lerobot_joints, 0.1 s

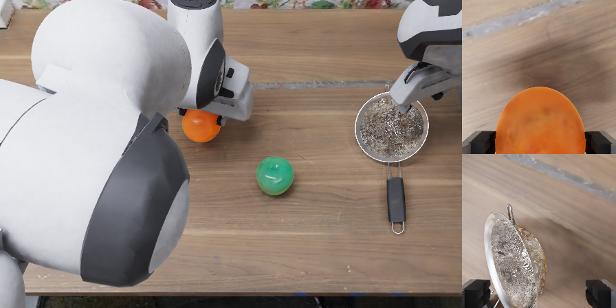R joints -17 35 5 -101 6 131 0, 629 -381 113, -6 14 -99, 46 -88 -15, 78. L joints -30 41 13 -101 -12 139 53, 628 49 79, 0 2 -100, -31 -95 -1, 69. Camera 84 -1 796, 53 -1 -85, -2 -100 0
{"right_j1.pos": -17.5, "right_j2.pos": 35.2, "right_j3.pos": 4.9, "right_j4.pos": -101.4, "right_j5.pos": 5.9, "right_j6.pos": 131.5, "right_j7.pos": -0.1, "right_grip.pos": 100, "left_j1.pos": -30.2, "left_j2.pos": 40.6, "left_j3.pos": 13.5, "left_j4.pos": -100.8, "left_j5.pos": -12.2, "left_j6.pos": 139.2, "left_j7.pos": 52.7, "left_grip.pos": 88}

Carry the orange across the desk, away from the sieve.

{"right_j1.pos": -15.0, "right_j2.pos": 26.3, "right_j3.pos": 5.7, "right_j4.pos": -111.1, "right_j5.pos": 7.1, "right_j6.pos": 133.1, "right_j7.pos": 4.8, "right_grip.pos": 100, "left_j1.pos": -26.6, "left_j2.pos": 34.1, "left_j3.pos": 14.4, "left_j4.pos": -107.7, "left_j5.pos": -12.2, "left_j6.pos": 140.0, "left_j7.pos": 58.2, "left_grip.pos": 86}
